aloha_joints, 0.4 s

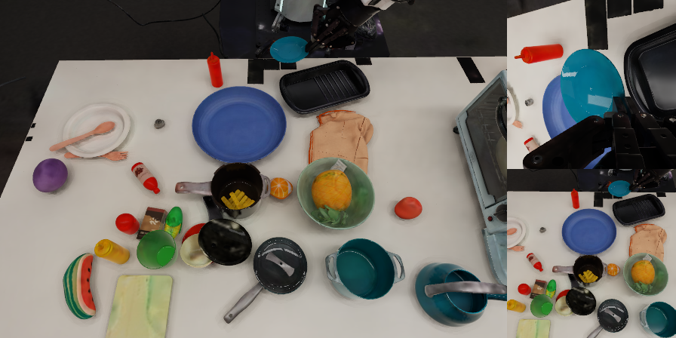R joints 11 -9 2 -146 -37 119 43, 395 -28 172, -8 -56 -83, 9 82 -56, 5. Camera 976 -170 661, -45 0 -89, 0 100 0
[0.184, -0.158, 0.038, -2.552, -0.647, 2.079, 0.746, 0.05]

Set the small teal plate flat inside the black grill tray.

[0.267, 0.057, 0.142, -2.558, -0.817, 2.223, 0.972, 0.00]
